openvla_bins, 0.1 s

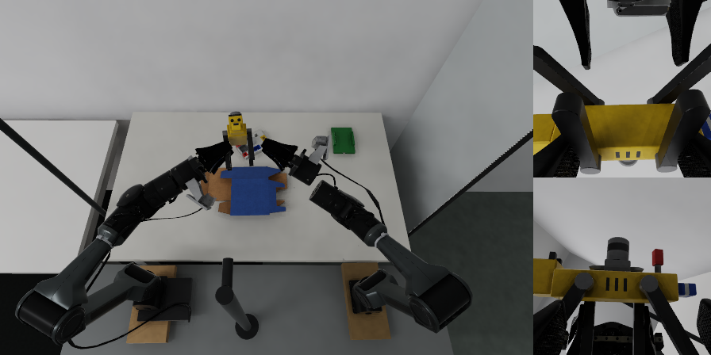R 4 -67 736, -86 -51 2, 1 2 100, 90. L -93 -62 720, 84 -54 9, -7 6 100, 68. Camera 1014, 0 -48 -88

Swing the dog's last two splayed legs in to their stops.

128 126 129 124 126 131 245 128 128 128 128 128 128 109
